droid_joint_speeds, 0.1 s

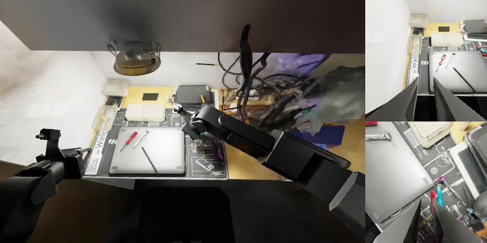R joints -29 20 63 -93 -35 -3 68, 483 2 63, 21 32 -92, 82 -57 -2, 23. L joints -39 -34 11 131 33 14 -45, 353 336 172, 72 -1 -70, -1 -100 0, 30. Torso joints 40. Base. Camera 219 26 594, 50 0 -87, 0 -100 1

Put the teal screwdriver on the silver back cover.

[-0.09, 0.30, 0.00, 0.10, -0.14, 0.33, -0.11, 0.76, 0.00, 0.00, 0.00, 0.00, 0.00, 0.00, 0.00, 0.70, 0.000, 0.000, 0.000, 0.00]
